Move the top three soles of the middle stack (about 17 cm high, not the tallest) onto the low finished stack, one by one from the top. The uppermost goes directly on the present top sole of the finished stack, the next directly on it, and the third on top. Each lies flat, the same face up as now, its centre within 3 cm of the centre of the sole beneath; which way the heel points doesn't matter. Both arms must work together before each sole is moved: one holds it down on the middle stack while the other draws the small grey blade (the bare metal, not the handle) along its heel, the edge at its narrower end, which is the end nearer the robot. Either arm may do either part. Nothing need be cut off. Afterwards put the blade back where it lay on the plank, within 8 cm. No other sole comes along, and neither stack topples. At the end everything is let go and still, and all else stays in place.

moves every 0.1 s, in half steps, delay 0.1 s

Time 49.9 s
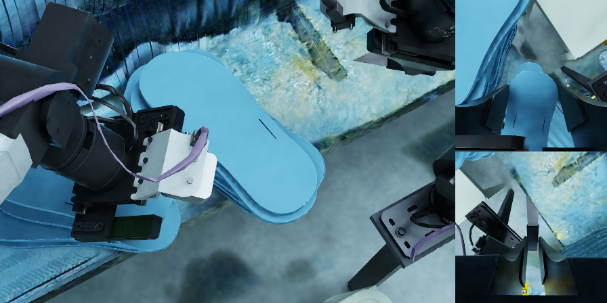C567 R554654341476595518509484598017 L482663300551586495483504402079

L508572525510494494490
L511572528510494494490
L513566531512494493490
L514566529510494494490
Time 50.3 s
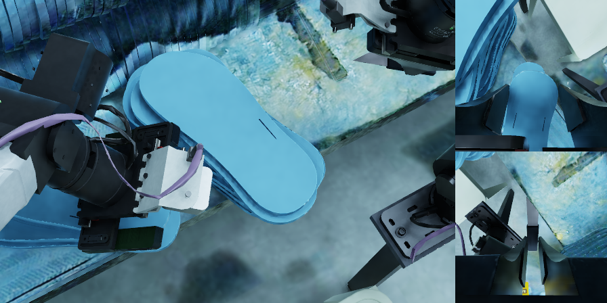C567 R554654341476595518509484598017 L481673300552585497487505401079

L512552523508496494490
L512548523507498495490
L510546520505498496490
L510548513
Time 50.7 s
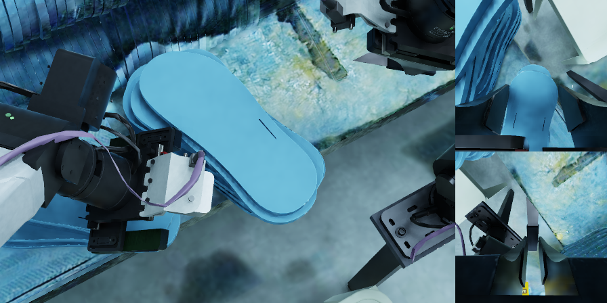C567 R554654341476595518509484598017 L482680303553585501489508401079

L508544510
L507536508
L507536508
L506536504
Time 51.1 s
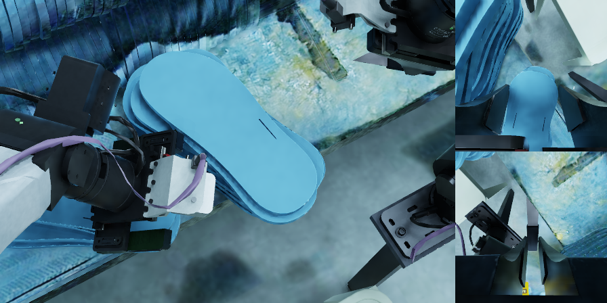C567 R554654341476595518509484598017 L482683304554584502489509401079

L505540502
L507538501
L507532501
L505526502
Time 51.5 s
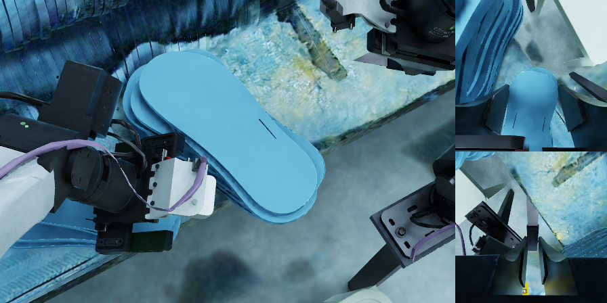C567 R554654341476595518509484598017 L482686304554584502489509401079

L506522500
L506522498
L506522498
L505522496
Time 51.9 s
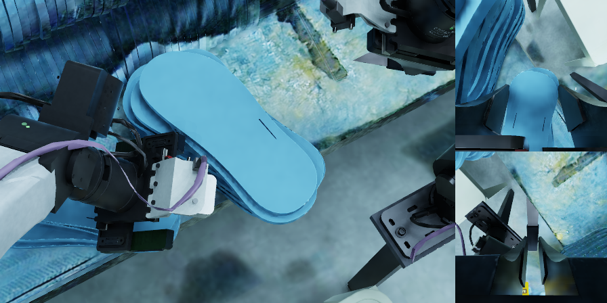C567 R554654341476595518509484598017 L483686305554584503490510401079

L505518496
L504510500
L505502502
hold
